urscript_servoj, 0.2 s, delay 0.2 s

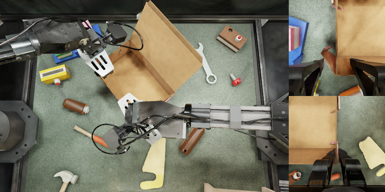R joints -4 29 -10 -2 71 -41, 39 11 71, 1 0 -100, -77 -64 -1, 5. L joints 33 11 18 2 61 -5, 215 163 71, 1 0 -100, -77 -64 -1, 46. Camera -1 2 712, 18 1 -98, 1 -100 0
servoj([-0.0740, 0.5122, -0.1669, -0.0415, 1.2342, -0.7083]) # right
rq_move(233) # right
servoj([0.5815, 0.1948, 0.3155, 0.0352, 1.0648, -0.0898]) # left
rq_move(52) # left

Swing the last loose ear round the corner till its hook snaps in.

servoj([-0.0716, 0.5173, -0.1682, -0.0430, 1.2343, -0.7094]) # right
rq_move(253) # right
servoj([0.5855, 0.2020, 0.3045, 0.0305, 1.0716, -0.0904]) # left
rq_move(255) # left
